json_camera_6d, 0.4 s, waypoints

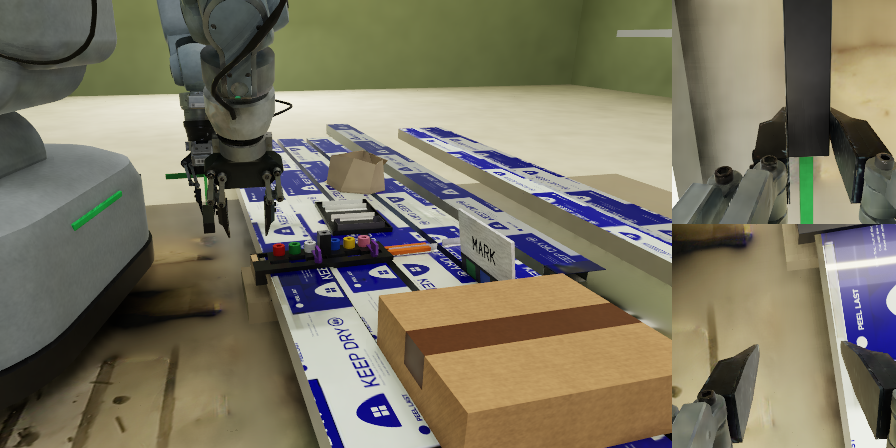R -118 8 689, -7 75 66, 98 -6 16, 47. L -274 -29 1107, 4 98 18, -97 8 -23, 22. Camera 448, 0 -94 -34
{"right": {"position": [-0.118, 0.008, 0.689], "rotation": [-0.161, -0.660, 0.734, 0.985, -0.057, 0.164], "gripper": 0.047}, "left": {"position": [-0.274, -0.029, 1.107], "rotation": [0.245, 0.168, -0.955, -0.969, 0.084, -0.233], "gripper": 0.022}}

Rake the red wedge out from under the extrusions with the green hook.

{"right": {"position": [-0.118, 0.007, 0.689], "rotation": [-0.154, -0.662, 0.734, 0.986, -0.057, 0.155], "gripper": 0.048}, "left": {"position": [-0.277, -0.046, 1.104], "rotation": [0.244, 0.167, -0.955, -0.969, 0.088, -0.232], "gripper": 0.000}}
